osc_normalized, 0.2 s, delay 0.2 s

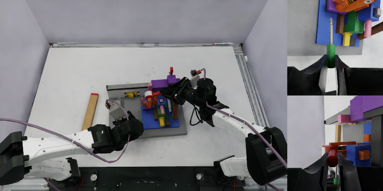R 318 -80 182, 64 71 -30, -1 -38 -92, 16. L 185 30 139, 76 -28 -59, 14 -81 56, 14. Camera -168 9 954, 52 0 -86, -1 -100 0

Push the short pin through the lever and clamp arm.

[0.000, 0.000, 0.000, 0.000, 0.000, 0.000, 1.00, -0.006, -0.045, 0.012, -0.042, -0.008, -0.009, 1.00]
